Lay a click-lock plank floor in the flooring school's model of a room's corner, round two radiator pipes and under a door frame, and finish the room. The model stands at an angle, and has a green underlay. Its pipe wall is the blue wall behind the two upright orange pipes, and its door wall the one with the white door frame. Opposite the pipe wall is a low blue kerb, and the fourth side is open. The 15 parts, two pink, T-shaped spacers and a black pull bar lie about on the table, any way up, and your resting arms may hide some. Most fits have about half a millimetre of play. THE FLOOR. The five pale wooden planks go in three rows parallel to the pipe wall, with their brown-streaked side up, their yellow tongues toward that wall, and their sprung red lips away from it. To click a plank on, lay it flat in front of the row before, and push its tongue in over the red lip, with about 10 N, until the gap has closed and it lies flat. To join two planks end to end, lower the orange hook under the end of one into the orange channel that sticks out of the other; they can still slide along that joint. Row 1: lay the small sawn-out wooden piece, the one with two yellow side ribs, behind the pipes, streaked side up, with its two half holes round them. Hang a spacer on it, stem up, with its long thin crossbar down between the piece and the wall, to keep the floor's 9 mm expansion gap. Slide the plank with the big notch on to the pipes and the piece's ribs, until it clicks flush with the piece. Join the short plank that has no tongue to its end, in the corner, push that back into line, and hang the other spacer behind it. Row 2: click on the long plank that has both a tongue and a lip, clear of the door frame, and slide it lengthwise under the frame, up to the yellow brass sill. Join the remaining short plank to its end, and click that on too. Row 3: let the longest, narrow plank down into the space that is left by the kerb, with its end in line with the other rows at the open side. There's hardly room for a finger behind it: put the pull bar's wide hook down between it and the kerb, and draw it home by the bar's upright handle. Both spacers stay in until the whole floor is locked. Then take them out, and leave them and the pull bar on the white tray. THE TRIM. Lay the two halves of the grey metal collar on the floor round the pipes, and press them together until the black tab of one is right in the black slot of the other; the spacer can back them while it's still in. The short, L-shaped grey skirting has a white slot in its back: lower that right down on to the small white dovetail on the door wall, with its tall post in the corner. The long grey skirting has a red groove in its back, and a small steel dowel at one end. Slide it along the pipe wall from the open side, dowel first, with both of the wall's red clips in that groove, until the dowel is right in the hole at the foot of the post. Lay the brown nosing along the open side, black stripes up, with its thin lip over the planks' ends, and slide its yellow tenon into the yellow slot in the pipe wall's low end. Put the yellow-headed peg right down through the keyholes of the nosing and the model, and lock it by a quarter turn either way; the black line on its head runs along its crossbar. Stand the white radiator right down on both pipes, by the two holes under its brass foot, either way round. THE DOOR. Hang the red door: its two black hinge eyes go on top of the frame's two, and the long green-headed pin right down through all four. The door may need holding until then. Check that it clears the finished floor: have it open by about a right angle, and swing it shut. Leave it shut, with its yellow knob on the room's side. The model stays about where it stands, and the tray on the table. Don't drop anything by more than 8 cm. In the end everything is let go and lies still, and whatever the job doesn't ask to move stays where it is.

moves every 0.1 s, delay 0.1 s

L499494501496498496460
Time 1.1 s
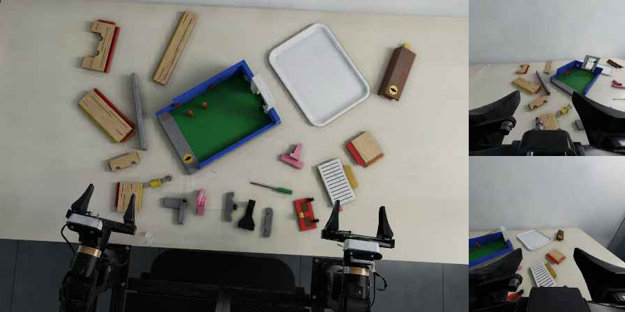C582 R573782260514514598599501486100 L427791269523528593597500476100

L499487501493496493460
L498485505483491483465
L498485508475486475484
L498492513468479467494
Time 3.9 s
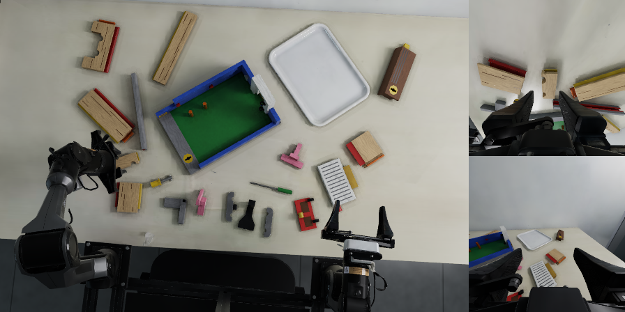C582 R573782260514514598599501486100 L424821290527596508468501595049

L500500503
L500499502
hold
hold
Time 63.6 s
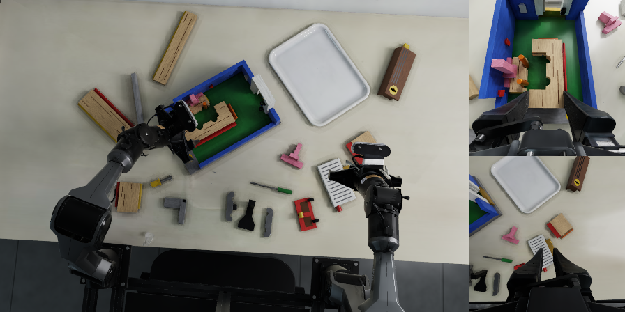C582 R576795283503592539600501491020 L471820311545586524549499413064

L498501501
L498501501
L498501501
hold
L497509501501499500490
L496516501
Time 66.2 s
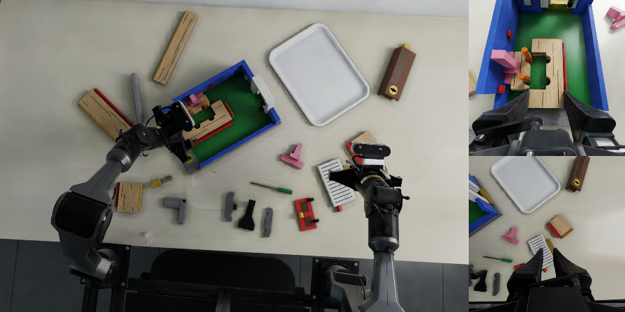C582 R576795283503592539600501491020 L469823313545585527551500414064

L495501512
L497500510
L498501506
L499501503
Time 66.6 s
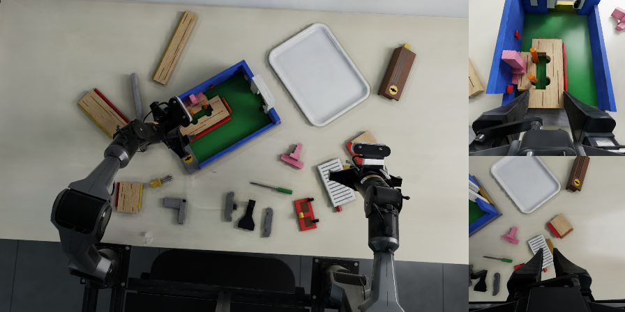C582 R576795283503592539600501491020 L468823315545585527551500414064

L500501502
L500501502
L500501503
L500501502
L500501502
L500501502
L500501502
L500501502
L500501502
L500501502
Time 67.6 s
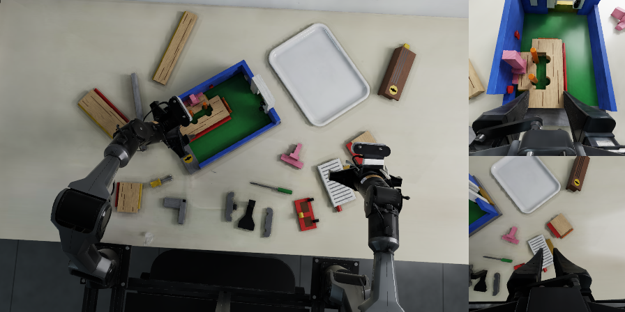C582 R576795283503592539600501491020 L468823315545585526551500414064

hold
hold
hold
hold
L500500500500500500514
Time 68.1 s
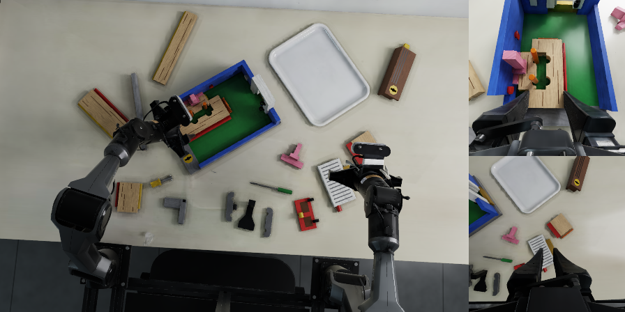C582 R576795283503592539600501491020 L468823315545585526550500413064

L500500500500500500507
hold
L501498500
L498489498
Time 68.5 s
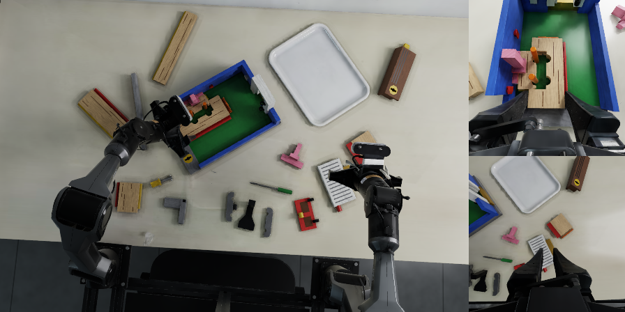C582 R576795283503592539600501491020 L467824315545585526550500414071

L496480497
L500467494500501501500
L507456490499503501500
L517460486497504509500
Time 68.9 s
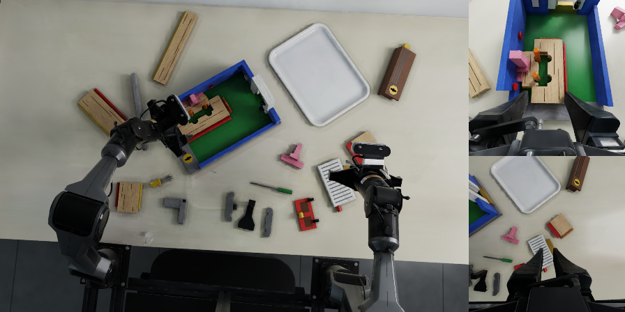C582 R576795283503592539600501491020 L466818315543586526550501413070

L523469482496504516500
L526483485500500522500
L524491492505496525500
L526497501511494521500
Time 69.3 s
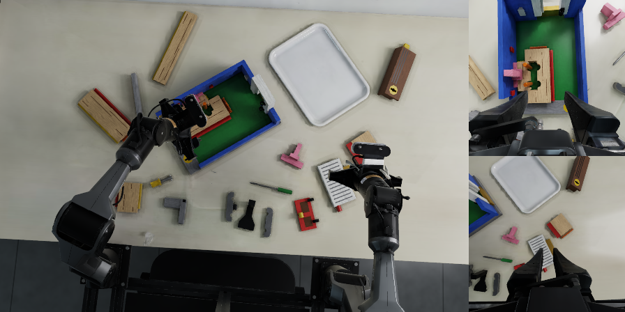C582 R576795283503592539600501491020 L473811311527594522546508411070

L528502507514493517500
L526511506513495510500
L524517504512496506500
L517516502508499502500
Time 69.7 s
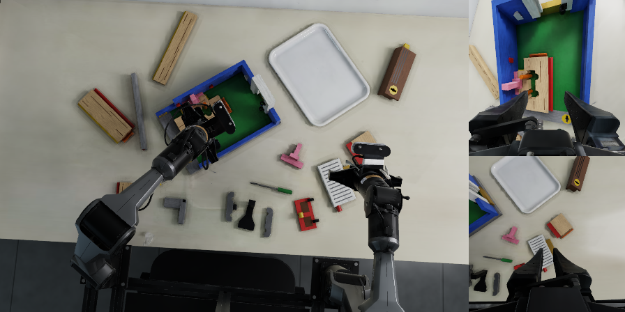C582 R576795283503592539600501491020 L483815312506593537547530417070

L511513501505499499500
L505507499503500498500
L502503498
L502500497
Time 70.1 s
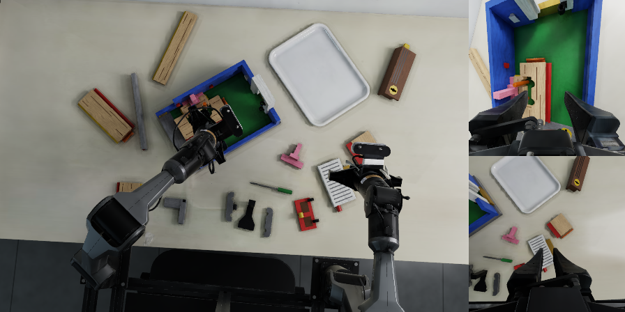C582 R576795283503592539600501491020 L484819313506591541547534419070

L502499497
L502499497
L502499497
L501499497
L501499497
L502499497
L502499497
L502499497
L502499497
L502499497
L501499497500500500460
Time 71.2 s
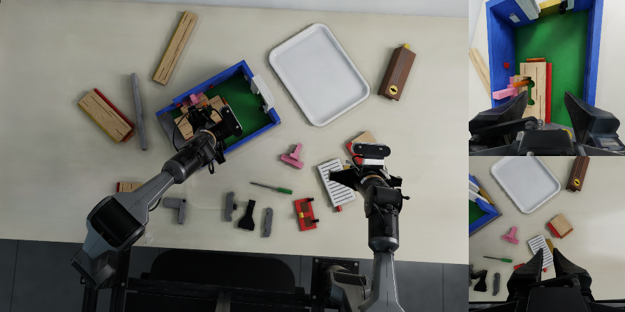C582 R576795283503592539600501491020 L485819313506591541548534419070

L501498498500500500460
L501498499500500500460
L500498500500500500464
L500498500500500500478
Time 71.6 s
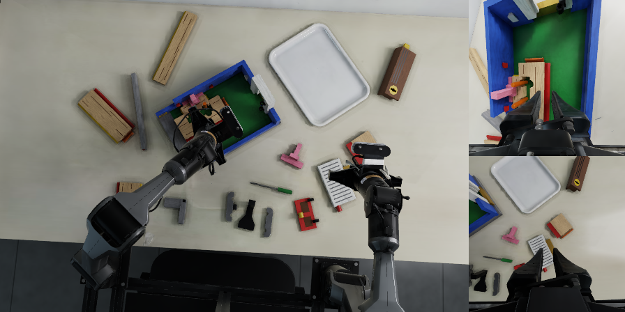C582 R576795283503592539600501491020 L485819313506591541547534419003

L500498500
L500498499
L500498500
L500498500
L500498500
L500498500
L500502500
L500505500
L500507500
L500509500
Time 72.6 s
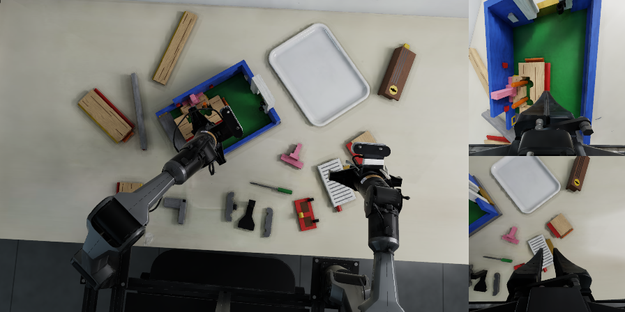C582 R576795283503592539600501491020 L485819313506591541548534419000

L500511499
L500512499
L500510499
L500507499
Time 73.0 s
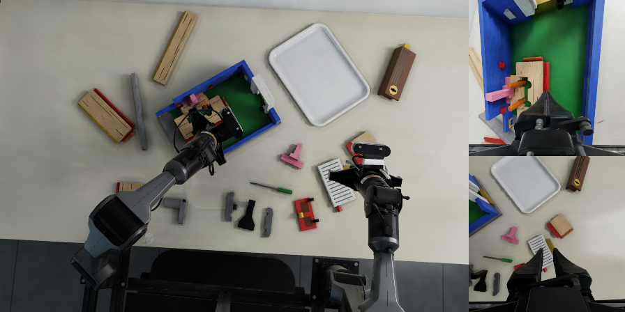C582 R576795283503592539600501491020 L485822313506591541548534419000

L500504499
L501503499
L500503499
L500503499
L500503499
L500503499
L500503499
L500503499
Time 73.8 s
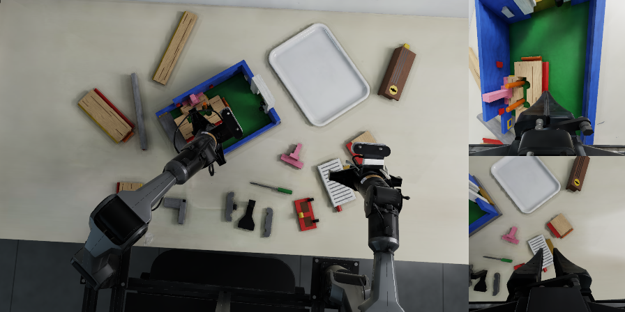C582 R576795283503592539600501491020 L485823313506591541548534419000

L500502500
hold
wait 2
L496501507
L493501513
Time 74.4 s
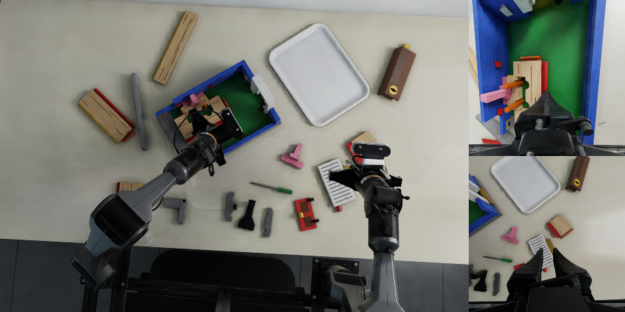C582 R576795283503592539600501491020 L485823313506591541547534419000

L490501517
L490499521
L491499520
L491500519
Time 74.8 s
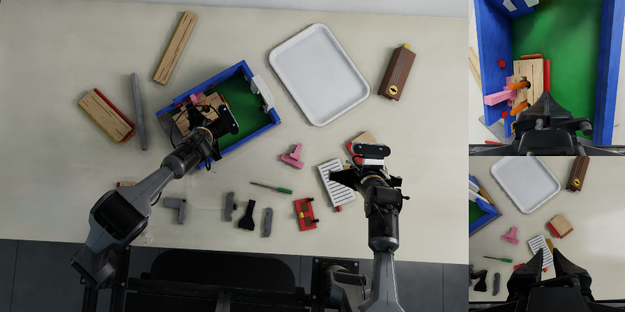C582 R576795283503592539600501491020 L482824317505591541546534418000

L494500514
L495500511
L495499511
L495499511
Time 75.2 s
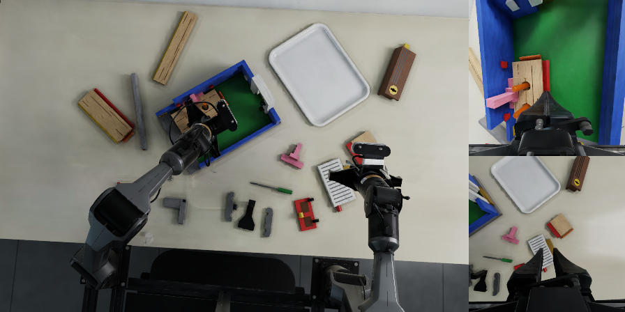C582 R576795283503592539600501491020 L482824318506591540546533418000

L498497504
L502496497
L502496498
L501496499
L500497499
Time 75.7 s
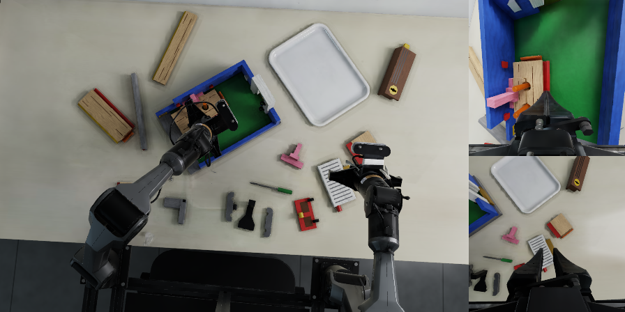C582 R576795283503592539600501491020 L482824318506591541547533418000

L499497499
L499497499
L499497500
L499497500
L499497500
L499497500
L499497500
L499497499
L499497499
L499498500
L492498493
L484499487
L485500493
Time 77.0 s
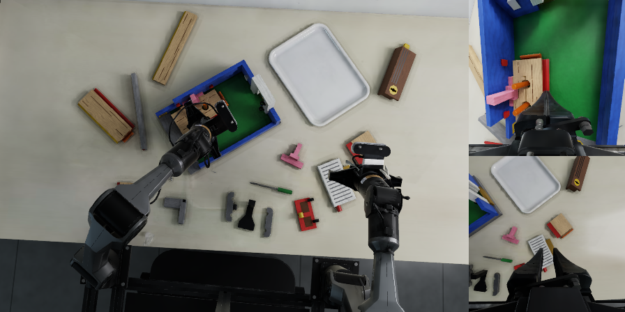C582 R576795283503592539600501491020 L481824317506591541547533418000

L491500502
L495499509
L495499511
L494500512
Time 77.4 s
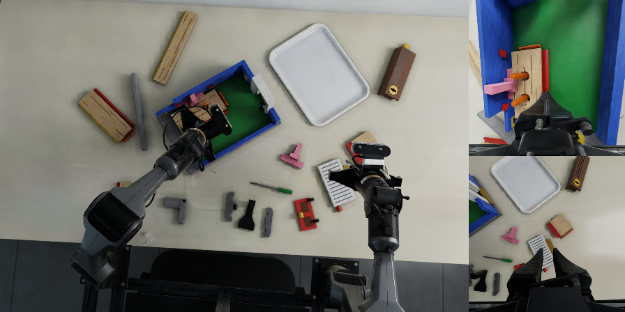C582 R576795283503592539600501491020 L478824316506591541547534418000

L493500513
L493500512
L494500512
L495501510
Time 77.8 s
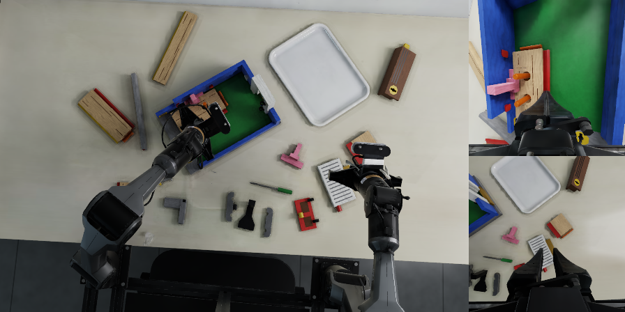C582 R576795283503592539600501491020 L477824316506591540546533418000

L496501509
L501499502
L505497495
L504497495
L503498497
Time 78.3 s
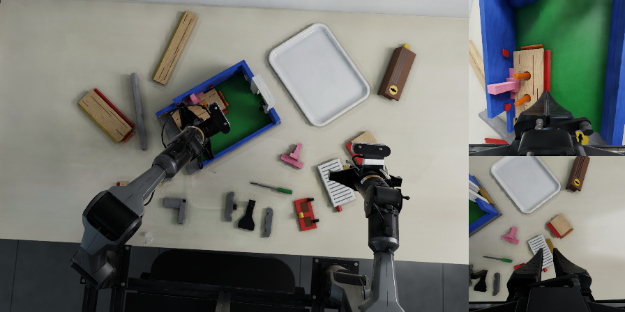C582 R576795283503592539600501491020 L478824316506591541547533418000

L501498498
hold
hold
hold
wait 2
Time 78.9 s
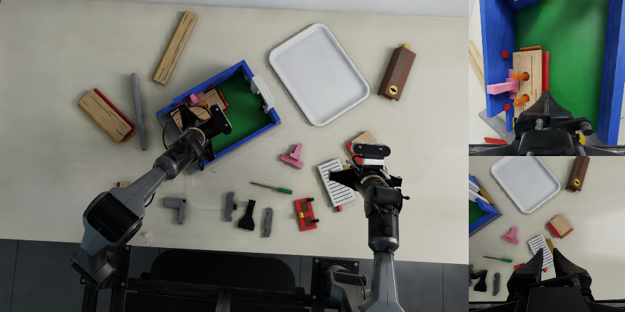C582 R576795283503592539600501491020 L478824316506591541547534419000

hold
hold
hold
R501495502500506504540 L501492498
R501490503499511508540 L503484496
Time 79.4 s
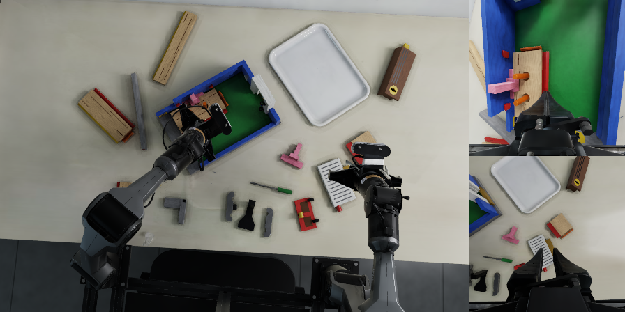C582 R576795283503592539600501490028 L478823316506591541547534419000

R501491507498523516540 L497473497500498499500
R501496511497533522538 L491464501500495498500
R501505514496543528524 L474456503499488495500
R502510516495549532508 L457452505498482493500
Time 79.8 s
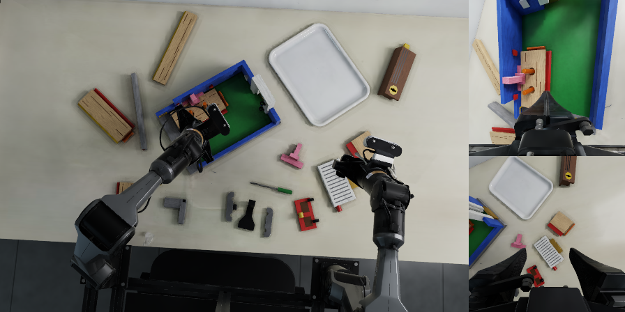C582 R576792285497593538592517465087 L476815314504591541550534420000

R504513518494552533500 L441454501497477491500
R505514519493553534500 L434459495497474490500
R507516520492553533500 L431467485496472489500
R509517521492553533500 L430472479495471487500
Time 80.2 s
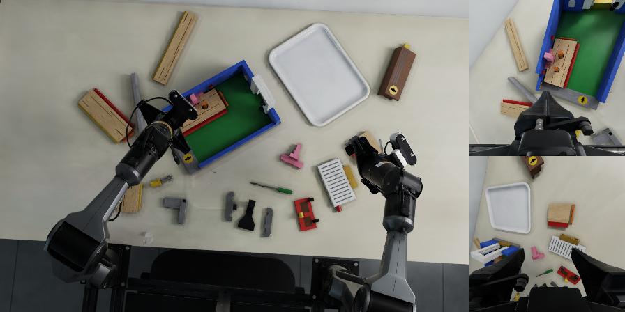C582 R577798290483592535538539416091 L454797314502591541574526438000

R512519522492553532500 L433477472496470486500
R515520523492554531500 L436481468497470485500
R517522523492553530500 L446490466498472485500
R518523522492551529500 L454496466499473485500
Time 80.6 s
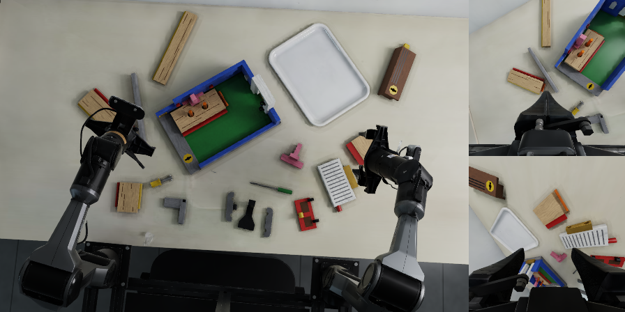C582 R581805296474589538471531409091 L431790304502592539594512467000

R518524519492546526500 L466505471499478488500
R518525516492542523500 L475511476500482490500
R515526512493534519500 L486513486500488493500
R513526509494529516500 L494512494501493495500
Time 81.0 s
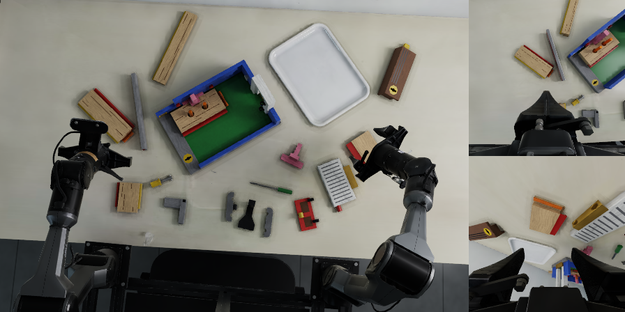C582 R586812302471585544427510433091 L420793293502593537599502488000

R508523506496519511500 L498506502502496496500
R505520503497512507500 L500501504503498497500
R503514501498506503500 L501499505503499498500
R501509499498503502500 L501498505
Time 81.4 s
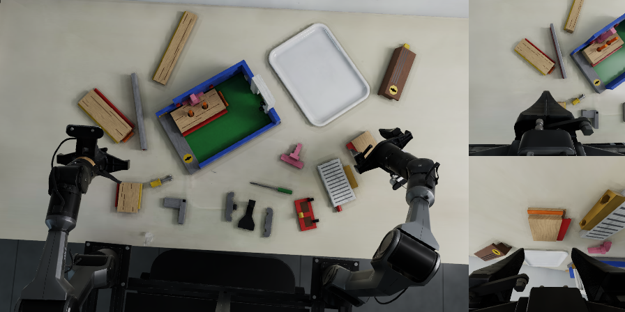C582 R589818304471584547416502446091 L420794292503593538600500491000

R501506498498502501500 L501499505
R500505498 L501499505
R500505498 L501499505
R500505498 L501499504
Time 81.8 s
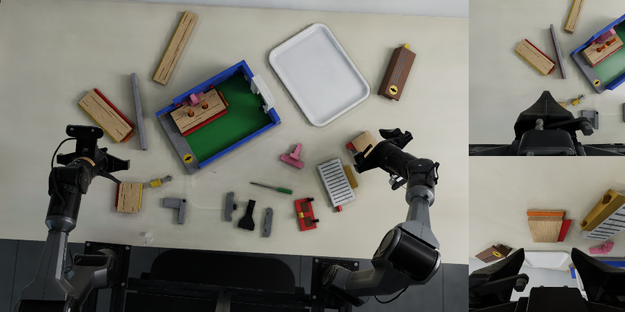C582 R589818304472584547416501446091 L420794293503592538600500491000

R500505498 L501499504
R500505498 L501499503
R500505499 L501499503
R500503499 L500499503
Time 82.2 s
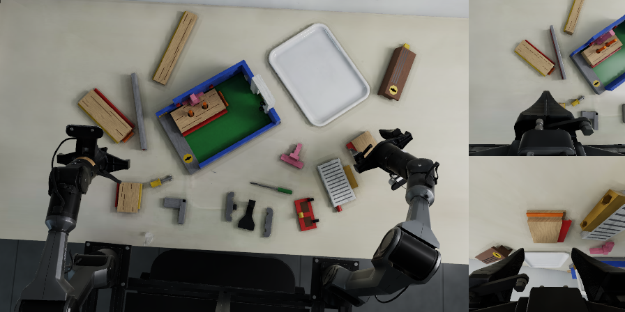C582 R589819303472584546415501447091 L420794293503592538600500491000

R500502499 L500499503
L501499503
L501499503
L501499503
L501499503
L501499503
L501499503
L500499503
L500500502
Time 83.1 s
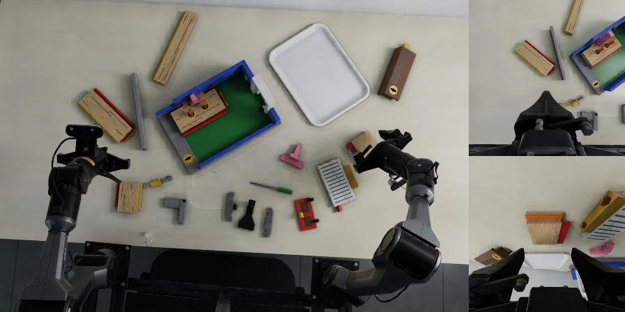C582 R589819303471584546415500447091 L420794293504592539600499491000

hold
hold
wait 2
R498507502
R496513503
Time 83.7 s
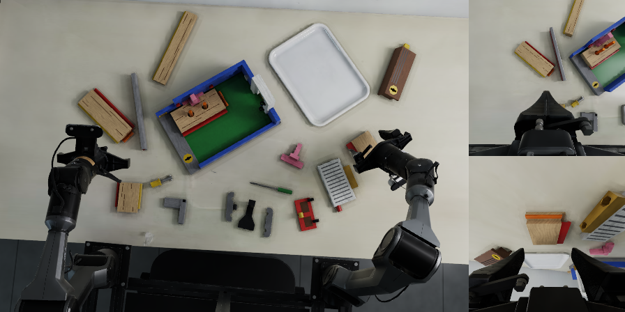C582 R589820303472584545415500447091 L420794294504592540600499491000

R495516504
R495514505
R495508505
R496505505
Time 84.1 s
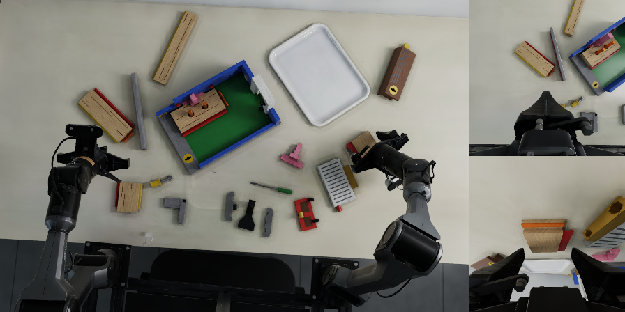C582 R588825304472585545415500448091 L420794294504592540600499491000

R496505504
R497507504
R497507504
R496507504
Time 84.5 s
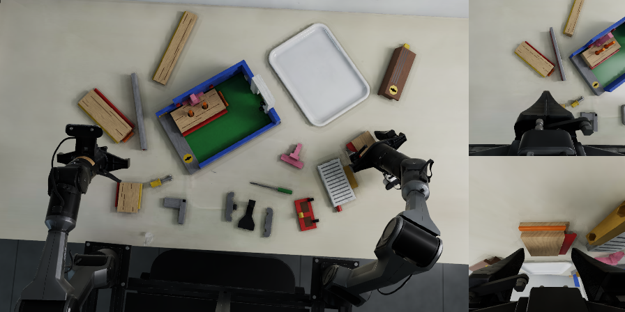C582 R588827304472585545415500448091 L420794294504592540600499491000

R496505504
R497502503
R497500502
R498499502
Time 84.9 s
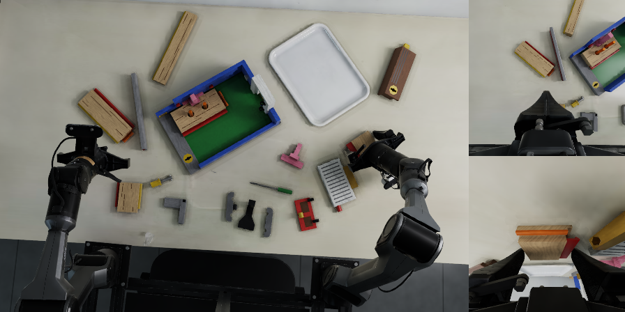C582 R588829305472585545415500448091 L420794294504592539600499491000

R498499502
R498499502
R498499502
R498499502
R498499502
R498499502
R498499502
R498499502
hold
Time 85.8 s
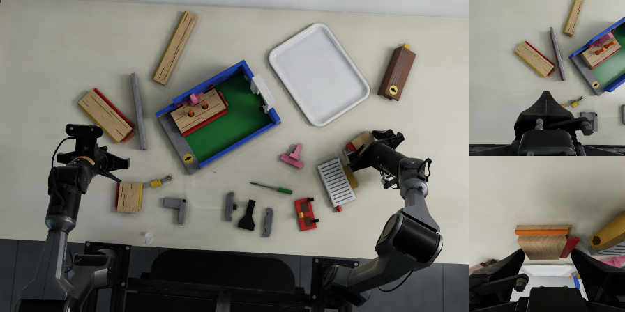C582 R587829305472585545415500448091 L420794294504592539600499491000

hold
hold
R499499501501499500460
R500499501501499500460
R500500500500499500460
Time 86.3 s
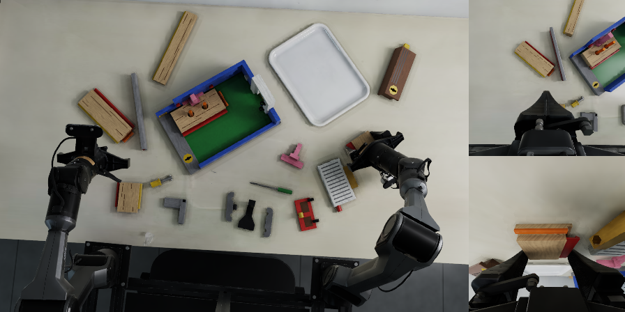C582 R587829305472584546415500447075 L420794294504592539600499491000

R500500500500500500460
R500500500500500501460
R500500500500500501460
hold
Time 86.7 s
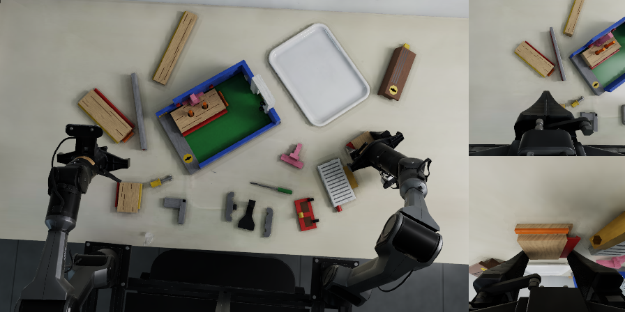C582 R587829305472584546415500447073 L420794294504592539600499491000

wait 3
R499490500 L507492501499500497540
R499480499 L514485502499499495540
R501470497501494493490 L534480502497499487540
R504462496504488485490 L551478501495498480540
R509462493508476471490 L568479498491498473540
